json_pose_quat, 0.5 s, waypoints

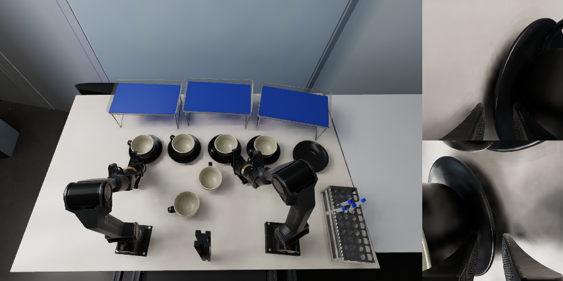R 317 -116 33, 65 32 -69, -62 -30 -72, 23. L 306 302 33, 72 -4 -69, 69 -4 72, 23. Camera -129 -18 986, 50 0 -86, 0 -100 0
{"right": {"position": [0.317, -0.116, 0.033], "rotation": [0.333, -0.779, 0.489, -0.207], "gripper": 0.023}, "left": {"position": [0.306, 0.302, 0.033], "rotation": [0.286, 0.669, 0.631, 0.269], "gripper": 0.023}}

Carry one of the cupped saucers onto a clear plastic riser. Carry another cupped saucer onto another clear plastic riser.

{"right": {"position": [0.327, -0.109, 0.025], "rotation": [0.331, -0.781, 0.486, -0.211], "gripper": 0.000}, "left": {"position": [0.317, 0.301, 0.025], "rotation": [0.288, 0.673, 0.625, 0.269], "gripper": 0.000}}
